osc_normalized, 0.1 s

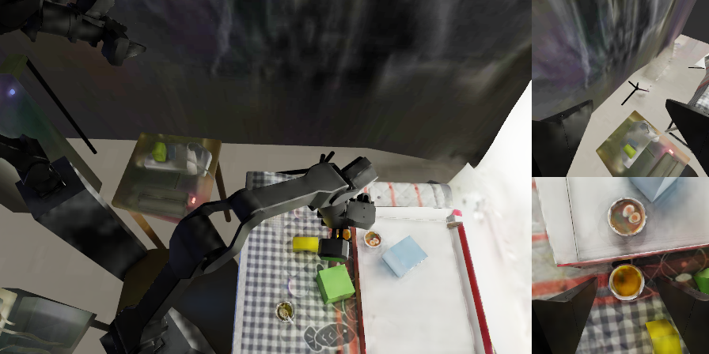R 484 -352 24, 21 -26 -94, -79 -61 -1, 68. L 350 243 290, 78 -1 -63, -2 -100 -1, 86. Camera 147 -468 790, 34 39 -86, 76 -65 0

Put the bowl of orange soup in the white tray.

[0.000, -0.001, -0.008, -0.003, 0.000, -0.004, -0.55, 0.000, 0.000, 0.000, 0.000, 0.000, 0.000, -1.00]
